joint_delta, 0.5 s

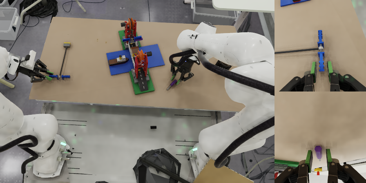R joints 10 1 3 -139 26 118 39, 365 -242 21, -38 31 -87, -64 -77 0, 28. L joints 10 -1 22 -147 -43 109 149, 354 450 28, 2 -76 -65, -100 -3 0, 23. Camera -224 -27 1051, 44 0 -90, 4 -100 2

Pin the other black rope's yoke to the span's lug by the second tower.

R501501500498506503494472 L499507499501493498505477
